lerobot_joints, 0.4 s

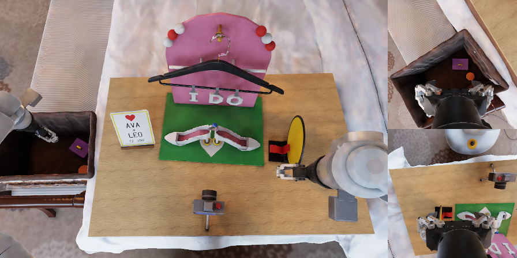R joints 77 30 -94 122 4 37 -72, 389 -201 354, 21 7 -97, -7 100 5, 100. L joints 115 41 -25 -65 -94 27 31, 484 650 155, 14 15 -98, -36 -91 -19, 101. Camera 167 26 1077, 40 8 -91, 14 -99 -2
{"right_j1.pos": 77.3, "right_j2.pos": 29.9, "right_j3.pos": -93.6, "right_j4.pos": 122.2, "right_j5.pos": 3.9, "right_j6.pos": 37.1, "right_j7.pos": -71.7, "right_grip.pos": 99, "left_j1.pos": 115.2, "left_j2.pos": 41.0, "left_j3.pos": -25.2, "left_j4.pos": -64.7, "left_j5.pos": -93.9, "left_j6.pos": 26.8, "left_j7.pos": 30.5, "left_grip.pos": 100}

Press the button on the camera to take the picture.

{"right_j1.pos": 79.5, "right_j2.pos": 23.1, "right_j3.pos": -97.4, "right_j4.pos": 120.1, "right_j5.pos": -1.5, "right_j6.pos": 41.1, "right_j7.pos": -70.9, "right_grip.pos": 100, "left_j1.pos": 115.2, "left_j2.pos": 41.0, "left_j3.pos": -25.2, "left_j4.pos": -64.7, "left_j5.pos": -93.9, "left_j6.pos": 26.8, "left_j7.pos": 30.5, "left_grip.pos": 100}
